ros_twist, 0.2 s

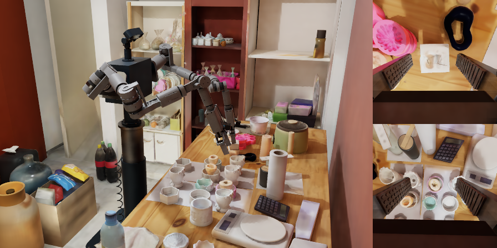R 630 -379 228, 39 6 -92, 15 -99 0, 79. L 564 69 86, 19 6 -98, 25 -97 -1, 80. Camera 932 -1741 851, -32 88 -34, 94 34 0

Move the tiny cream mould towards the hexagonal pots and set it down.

right_twist: {linear: {x: 0.000, y: 0.000, z: 0.000}, angular: {x: 0.00, y: 0.00, z: 0.00}}
right_gripper: {position: 0.081}
left_twist: {linear: {x: -0.050, y: 0.083, z: 0.215}, angular: {x: -0.05, y: 0.16, z: 0.01}}
left_gripper: {position: 0.081}
